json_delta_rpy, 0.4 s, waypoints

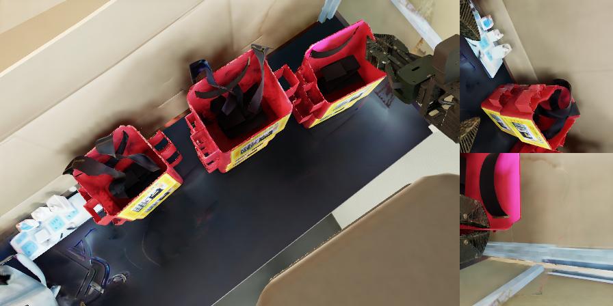R 355 -396 239, 90 -3 -43, -4 -100 -1, 3. L 226 382 260, 73 -38 -57, -46 -89 -1, 95. Camera 179 50 992, 15 -9 -98, -51 -86 0

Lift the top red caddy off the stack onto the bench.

{"right": {"position": {"x": -17.0, "y": 0.3, "z": 58.2}, "rotation": {"roll": 1.5, "pitch": -0.5, "yaw": 0.0}, "grip": 0.00}, "left": {"position": {"x": 0.2, "y": 0.0, "z": 0.2}, "rotation": {"roll": 0.1, "pitch": 0.0, "yaw": 0.0}}}
